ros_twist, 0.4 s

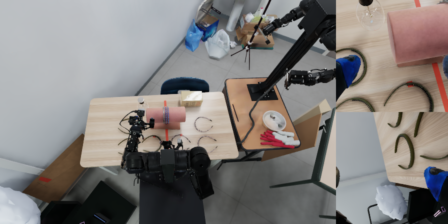R 168 25 161, 58 73 -36, -22 -28 -93, 92. L 334 139 266, 73 -15 -66, -20 -98 0, 91. Camera -179 3 1316, 46 -2 -89, -6 -100 -1

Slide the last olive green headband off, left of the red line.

right_twist: {linear: {x: -0.001, y: -0.002, z: 0.024}, angular: {x: 0.01, y: 0.00, z: -0.01}}
right_gripper: {position: 0.092}
left_twist: {linear: {x: -0.018, y: 0.003, z: 0.011}, angular: {x: 0.00, y: 0.00, z: 0.00}}
left_gripper: {position: 0.092}
